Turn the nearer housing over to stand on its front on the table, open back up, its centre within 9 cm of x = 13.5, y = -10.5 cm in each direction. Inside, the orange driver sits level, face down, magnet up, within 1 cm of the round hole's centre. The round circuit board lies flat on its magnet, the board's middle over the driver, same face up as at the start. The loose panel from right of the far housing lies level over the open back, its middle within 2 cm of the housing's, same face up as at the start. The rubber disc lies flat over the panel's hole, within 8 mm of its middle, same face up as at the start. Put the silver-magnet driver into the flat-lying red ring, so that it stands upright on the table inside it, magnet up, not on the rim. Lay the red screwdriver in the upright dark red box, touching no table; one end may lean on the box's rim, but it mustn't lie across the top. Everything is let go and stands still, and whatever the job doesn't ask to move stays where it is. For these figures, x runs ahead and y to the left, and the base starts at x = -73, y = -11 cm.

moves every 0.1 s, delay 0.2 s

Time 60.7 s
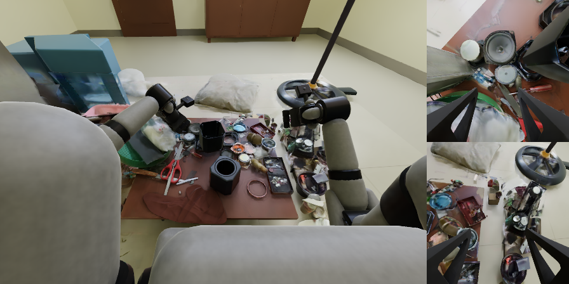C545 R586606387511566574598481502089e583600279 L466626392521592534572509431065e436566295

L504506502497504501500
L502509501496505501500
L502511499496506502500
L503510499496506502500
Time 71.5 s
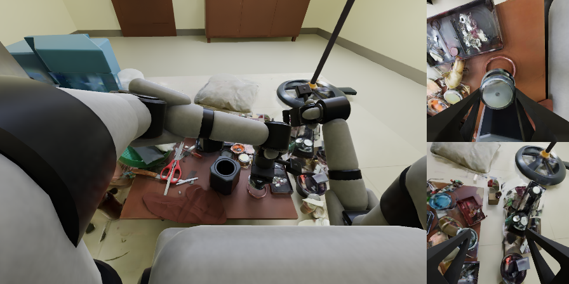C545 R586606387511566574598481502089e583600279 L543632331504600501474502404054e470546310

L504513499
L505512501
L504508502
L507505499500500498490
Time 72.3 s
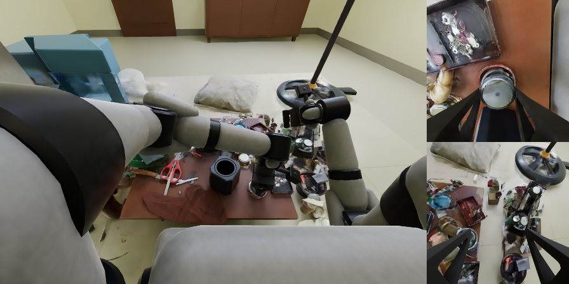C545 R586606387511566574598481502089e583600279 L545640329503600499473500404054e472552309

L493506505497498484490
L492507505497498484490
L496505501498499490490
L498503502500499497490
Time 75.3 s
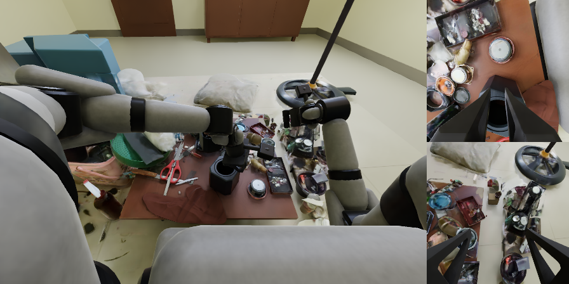C545 R586606387511566574598481502089e583600279 L524620335528596498472507404024e441536298

L469488514
L467491515502501500500
L467495518
L466499520502500501500
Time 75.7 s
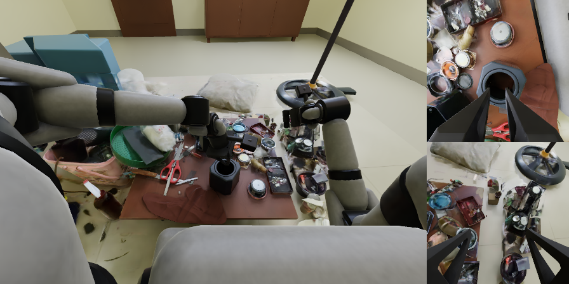C545 R586606387511566574598481502089e583600279 L513615339530596500470509405025e434530292

L467501520502500500500
L470505519502501500500e490507492
L470510521
L472516517500500500500
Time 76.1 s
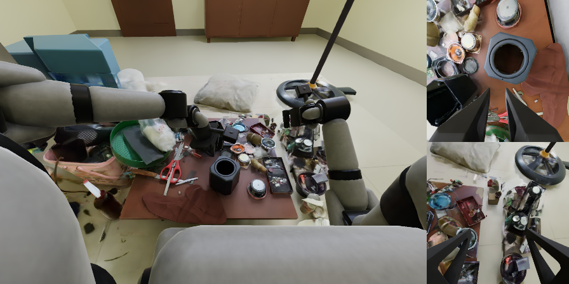C545 R586606387511566574598481502089e583600279 L501614348529595504469513406025e430528287

L474519517501500500500
L477520519502501500500
L479521519
L482524518501501499500
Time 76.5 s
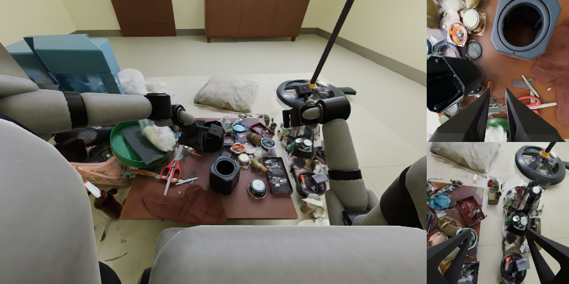C545 R586606387511566574598481502089e583600279 L489619356529595506468516407025e428532287

L487526517
L488526515501501499500
L494518508
L496513507
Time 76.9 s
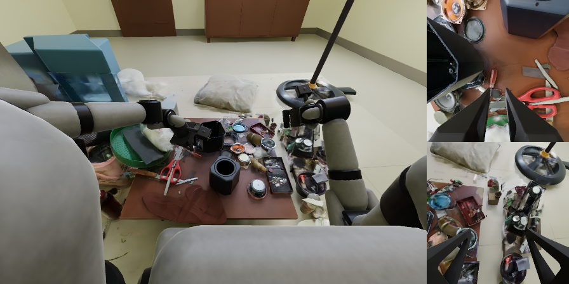C545 R586606387511566574598481502089e583600279 L481628364529595508467518407025e428538289

L497511510
L494512510501501500500
L496512505
L498509504
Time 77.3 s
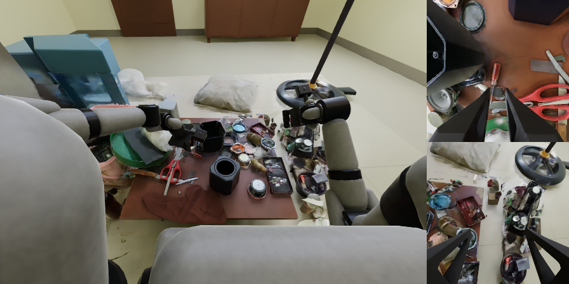C545 R586606387511566574598481502089e583600279 L478633368529595509467519408025e430543291

L499507504
L498506504
L498507504501501499500
L498507504
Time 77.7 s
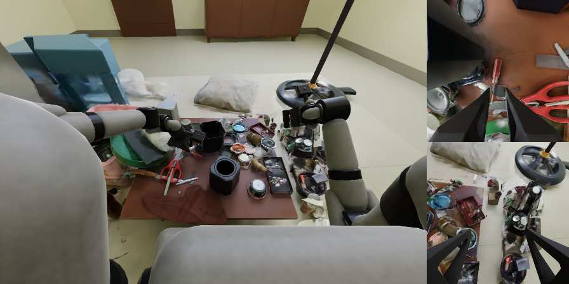C545 R586606387511566574598481502089e583600279 L476636371529595509466519408025e431545292

L498507503
L500504502
L502501501
hold
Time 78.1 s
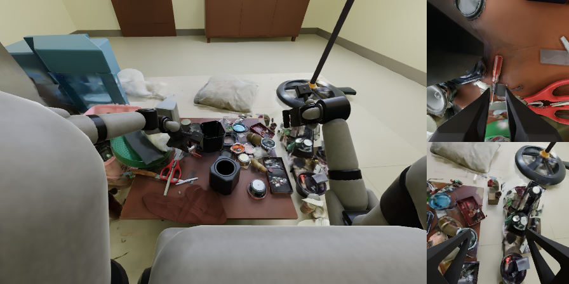C545 R586606387511566574598481502089e583600279 L475639372530595509466520408025e432547293

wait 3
L504508501
L506514502500501500500
L506515500
L506512500
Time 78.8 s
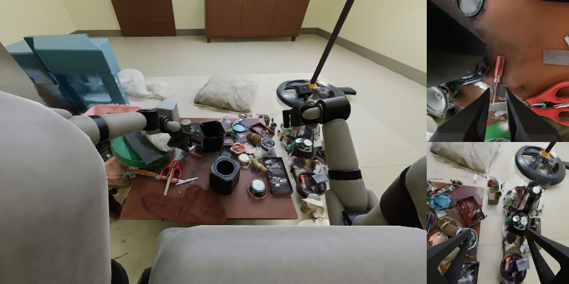C545 R586606387511566574598481502089e583600279 L476640373530595509465520408025e433548294

L504509502
L503508502
L502509500
L502509500
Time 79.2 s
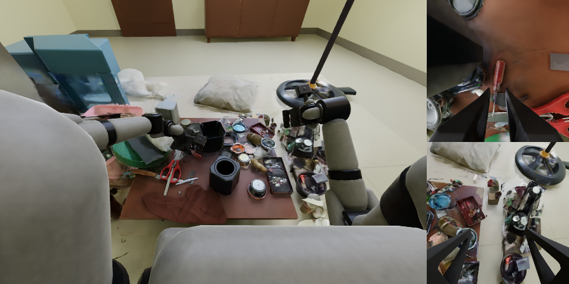C545 R586606387511566574598481502089e583600279 L478644373530595509465520409025e435552295

L501507500
L502505501
L502505501
L501504501
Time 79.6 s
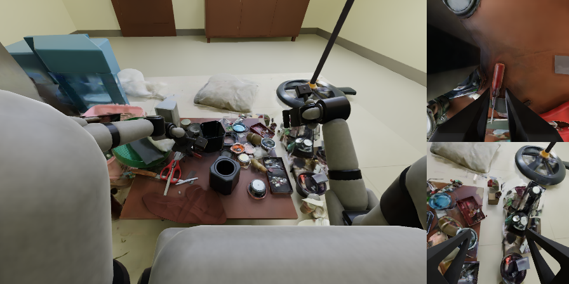C545 R586606387511566574598481502089e583600279 L478647373530595509465519409025e436553296

L500502500
L499501501500501500476
L499501501500501500476
L499501500500500500489
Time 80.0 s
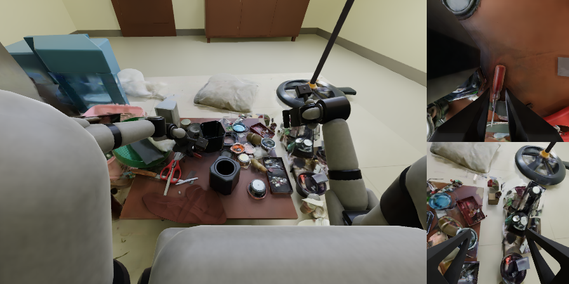C545 R586606387511566574598481502089e583600279 L479648373530595509464520409018e436554296

L500502499500500500489
L500502499500500500489
L500502499
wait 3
R494499499502496496460 L498487495499499499490
R488497498504492492460 L496472490498498498490
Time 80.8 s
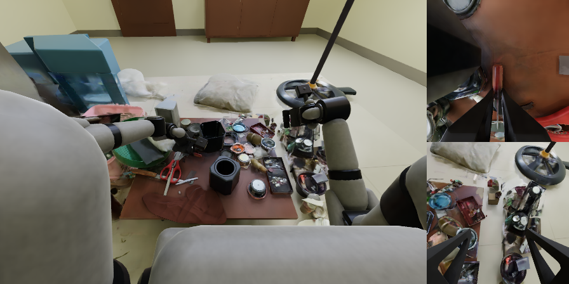C545 R586606387511566574598481502089e583600279 L479647373530595509464520409013e436553296

R486496497505491490460 L494466490497498498490
R489500495504492491475 L501466494495496498490
R490499495504492490491 L513469491492495496490
R488498496504491490500 L521471488491495495490
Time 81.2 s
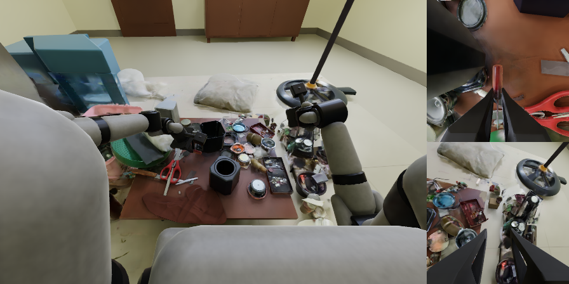C545 R582604386510561579595472509033e587599276 L479638371533594508468519407013e432548293

R488498496504491490500 L523470491492495495490
R488499495504491490500 L523470493492495495490
R488499495504491490500 L521470494491495495490
R487499495504491490500 L524470497491495494490
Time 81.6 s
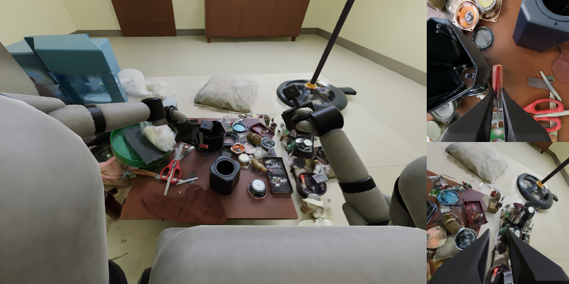C545 R577601385508554584589458518028e594597272 L487626367540592500476510403013e431542293

R487498495504491490500 L526470500492495494490
R487498495504491491500 L529469502493495494490
R488498496505492491500 L531469503492496494490
R487498495504492490500 L530469506491496493490
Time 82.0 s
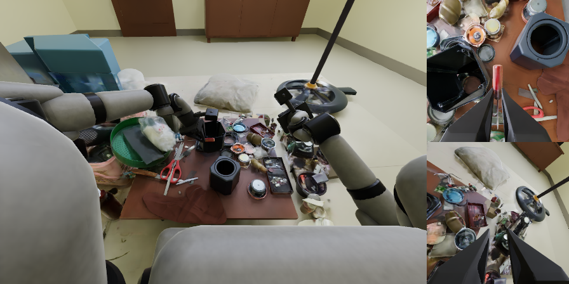C545 R572600384505547588580445525028e600594269 L494617366546589493486499401013e432539294

R487499495504491490500e516485497 L528470508492495493490
R488496496505491490500 L524471511492495494490
R490493497506492490500 L524471513491495494490
R487493497505491490500 L524470515492495494490e518503514
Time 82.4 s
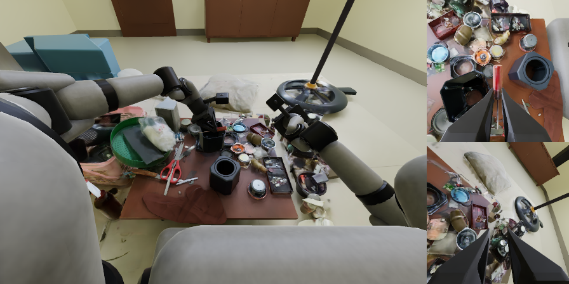C545 R567600382499543590569435531028e605589267 L505606368554583486492489401013e437538298

R487495496505491490500 L523470515492495494490e520502514
R487494496505491490500 L522472515491495494490
R487495496505491490500 L520475515491495494490
R485493496506489488500 L515483509495498496490
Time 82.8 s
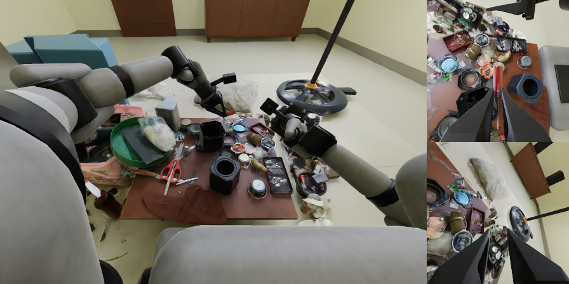C545 R562597381494537593555424534028e610583267 L513594375561577483500478402013e444538303

R482493495507488487500 L509489502
R481493495507487486500 L503496499
R481494495507487486500e509475506
R482494495507487485500e508474507
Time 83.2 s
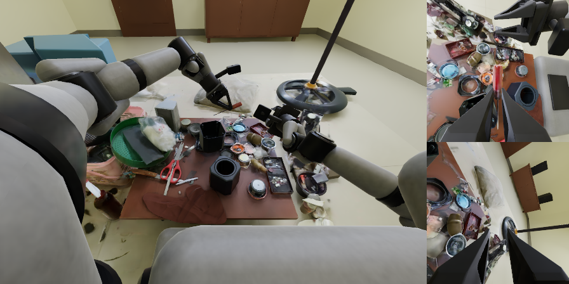C545 R555594379484529594537413533028e613576268 L518589378565574480502473404013e450538306

R485492496508488485500
R484491496508488485500
R482495495506488486500
R483497495506488486500
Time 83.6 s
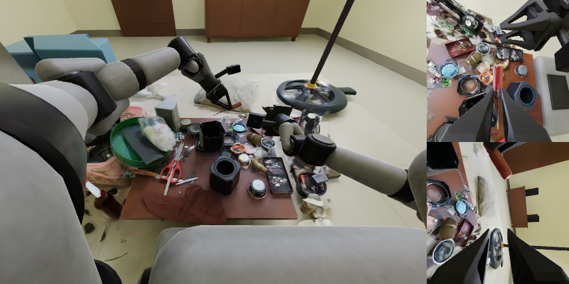C545 R546590377472523593512405528028e616568270 L518589378565574480502472404013e450537306

R483496495507487485500e502478507
R483496495506487485500e501477508
R484492496507488485500
R485491497508489487500
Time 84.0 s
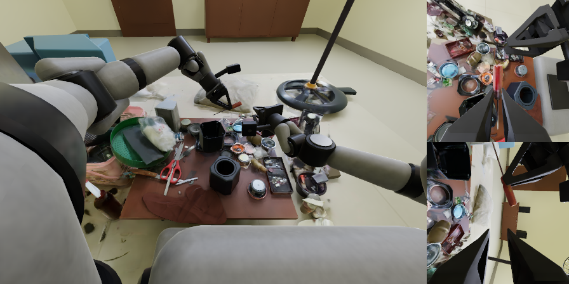C545 R537589374459523589489403520028e616562272 L517589378565574480502472404013e450537306

R486498495505490489500
R490501497503493491500
R495502498501496494500e499489504
R495500499502496495500e499489505
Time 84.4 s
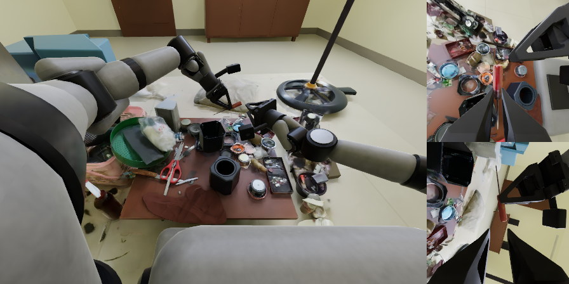C545 R531584373450521584471405507028e616557274 L518589378565573480502472404013e450537306

R494499499503496495500
R493497498503495495500
R492501496502495495500
R493501498502495495500
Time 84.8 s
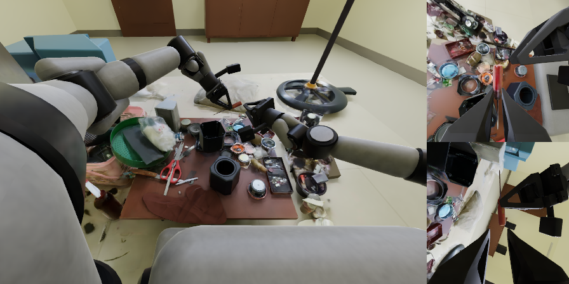C545 R529584373448523582463407502028e616553275 L518589378565573480502472404013e450537306

R494502498501496496500
R496501499501498497500e498494503
R497502499e498495503
hold
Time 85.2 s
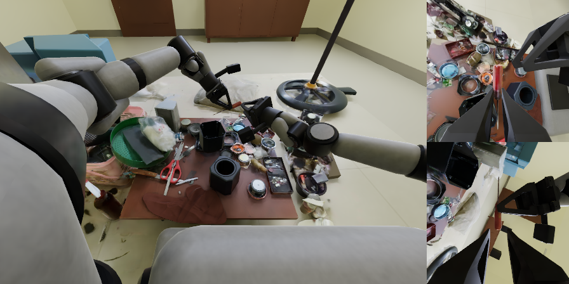C545 R527583372444524579458409498028e616552276 L518589378565573480502472404013e450537306

hold
hold
hold
hold
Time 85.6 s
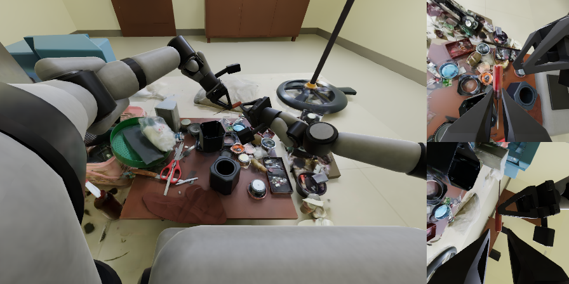C545 R527584372444525579457410498028e615551277 L518589378565573480502472404013e450537306

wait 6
R496503507499500502500
R493504513498500503500
R492503512498500503500
R493500510
R496501509
R498502510
